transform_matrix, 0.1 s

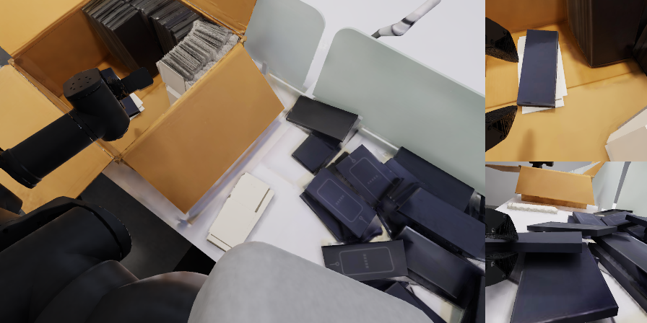R 219 -373 43, 34 86 -38, 4 -42 -91, 15. L 282 664 109, 21 45 -87, -33 -80 -50, 61. Camera 132 63 900, 27 20 -94, 59 -81 0
right matrix: 0.940 0.043 0.337 0.219 -0.290 -0.416 0.862 -0.373 0.177 -0.908 -0.379 0.043; gripper: 0.015
left matrix: 0.922 -0.326 0.209 0.282 -0.387 -0.803 0.455 0.664 0.019 -0.500 -0.866 0.109; gripper: 0.061

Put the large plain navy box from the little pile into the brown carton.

right matrix: 0.929 0.103 0.355 0.220 -0.319 -0.263 0.911 -0.375 0.187 -0.959 -0.211 0.054; gripper: 0.006
left matrix: 0.852 -0.390 0.348 0.278 -0.520 -0.702 0.486 0.642 0.054 -0.595 -0.802 0.168; gripper: 0.062
